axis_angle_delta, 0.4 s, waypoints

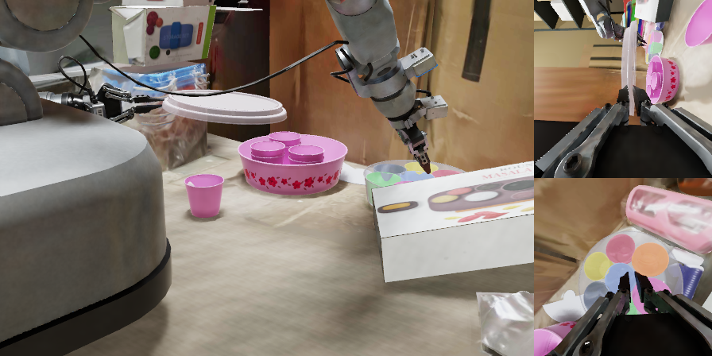R 609 -283 86, 51 -16 -84, -59 -78 -22, 12. L 278 149 207, 76 -64 5, 3 -4 -100, 9. Camera -413 -821 451, 68 66 -33, 69 -72 0

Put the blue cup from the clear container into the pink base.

right position: -0.4 0.1 -3.0; rotation: -0.12 0.86 -0.50 0.2; gripper: 1.4
left position: 0.0 0.0 0.0; rotation: -0.70 -0.11 0.71 0.1; gripper: 0.0
